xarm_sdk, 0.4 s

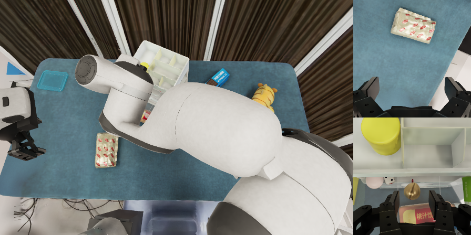R 547 168 190, 37 -18 -91, -39 -92 3, 40. L 298 395 337, 2 1 -100, -90 -44 -2, 85. Camera 186 -4 850, 37 4 -93, 8 -100 -1
right.set_servo_cartesian([546.8, 168.4, 190.1, 178.4, -24.1, -22.3])
right.set_gripper_position(398)
left.set_servo_cartesian([297.9, 394.8, 337.3, -178.7, 0.3, -64.1])
left.set_gripper_position(850)

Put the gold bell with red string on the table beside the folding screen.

right.set_servo_cartesian([553.6, 170.0, 179.5, 179.8, -24.4, -22.9])
right.set_gripper_position(400)
left.set_servo_cartesian([297.9, 394.7, 337.2, -178.7, 0.3, -64.1])
